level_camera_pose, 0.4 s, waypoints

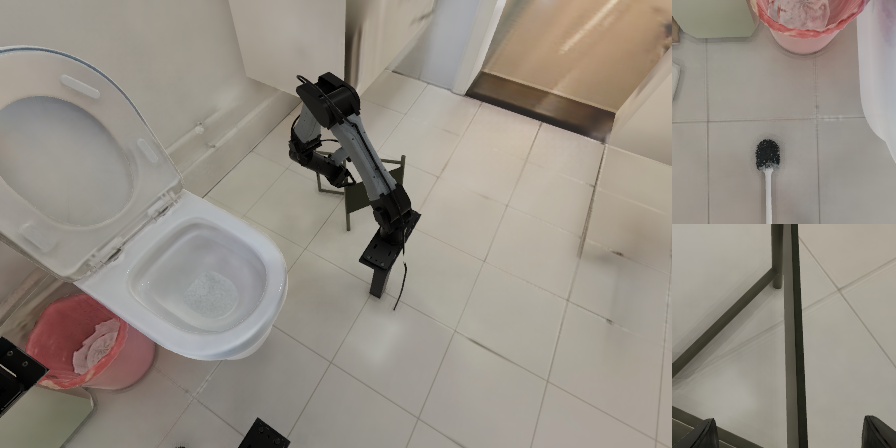R 44 904 781, 70 69 18, 43 -20 -88, 52. L -433 484 51, -39 89 23, 53 2 85, 98. Camera 1166, 0 84 55, 100 0 0
R511726445570569518543480412052 L392621263461589523553502585098

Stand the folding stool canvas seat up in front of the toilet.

R523718451568571519543483412052
